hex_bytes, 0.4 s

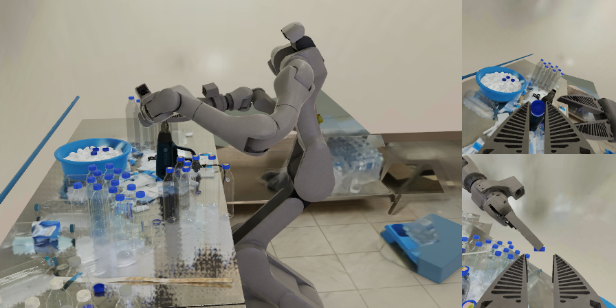R -237 505 1809, -86 6 -50, -49 -36 80, 50. L -294 499 1763, -22 35 91, 85 -38 36, 26. Base. Camera 845, 0 34 94, 100 0 0

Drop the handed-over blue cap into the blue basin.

7EF7E1A018087F980290A800800800800800800DF1800800800
